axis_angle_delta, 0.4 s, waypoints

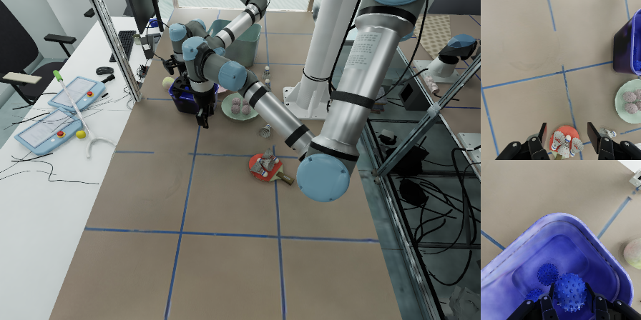R 671 19 115, 0 0 -100, 60 -80 0, 53. L 501 444 297, -2 -7 -100, -22 -97 7, 69. Camera 369 1119 988, 0 -58 -82, -100 -2 1

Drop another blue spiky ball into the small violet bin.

right position: 0.0 0.5 -1.0; rotation: 0.88 -0.09 0.47 0.1; gripper: 1.2
left position: 0.0 0.0 0.0; rotation: -0.09 -0.63 0.77 0.1; gripper: 7.0
